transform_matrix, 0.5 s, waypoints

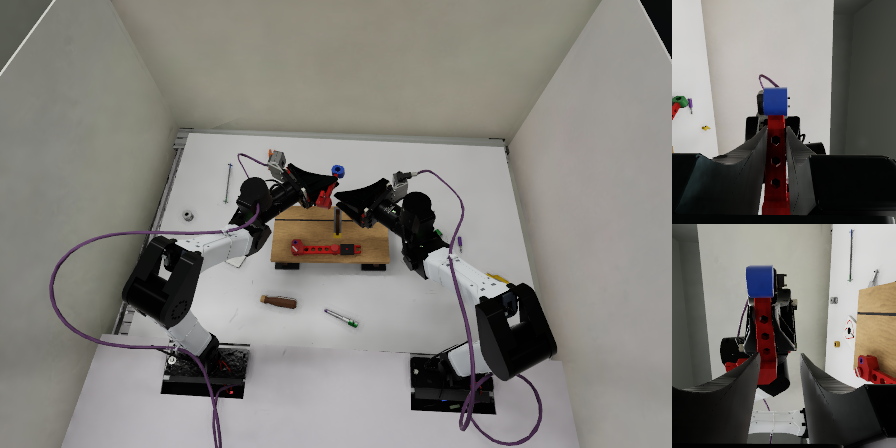R 349 -16 254, 63 77 -7, 1 -10 -99, 37. L 391 12 265, 63 -77 8, -3 8 100, 16. Camera -108 -23 984, 47 2 -88, 5 -100 0
right matrix: 0.776 0.007 0.631 0.349 -0.627 -0.101 0.772 -0.016 0.069 -0.995 -0.074 0.254; gripper: 0.037
left matrix: 0.776 -0.028 0.630 0.391 0.630 0.077 -0.773 0.012 -0.027 0.997 0.077 0.265; gripper: 0.016

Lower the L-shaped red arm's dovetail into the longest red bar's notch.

right matrix: 0.915 0.028 0.403 0.349 -0.400 -0.077 0.913 -0.007 0.056 -0.997 -0.060 0.267; gripper: 0.038
left matrix: 0.776 -0.028 0.630 0.391 0.630 0.079 -0.773 0.012 -0.028 0.996 0.079 0.265; gripper: 0.000
